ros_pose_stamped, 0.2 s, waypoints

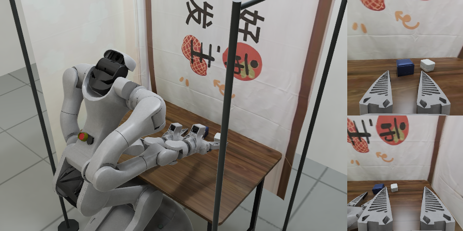R 341 -268 173, 93 -1 -36, -2 -100 0, 119. L 449 -68 33, 95 -8 -31, -9 -100 0, 103. Camera -836 -997 1244, 63 53 -56, 64 -77 0
right_pose: {position: {x: 0.3405, y: -0.2679, z: 0.1731}, orientation: {x: 0.823, y: -0.007, z: 0.567, w: 0.004}}
right_gripper: {position: 0.1190}
left_pose: {position: {x: 0.4493, y: -0.0682, z: 0.0329}, orientation: {x: 0.808, y: -0.036, z: 0.588, w: 0.025}}
left_gripper: {position: 0.1030}

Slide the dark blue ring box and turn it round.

left_pose: {position: {x: 0.4503, y: -0.0694, z: 0.0343}, orientation: {x: 0.808, y: -0.034, z: 0.589, w: 0.021}}
left_gripper: {position: 0.1046}
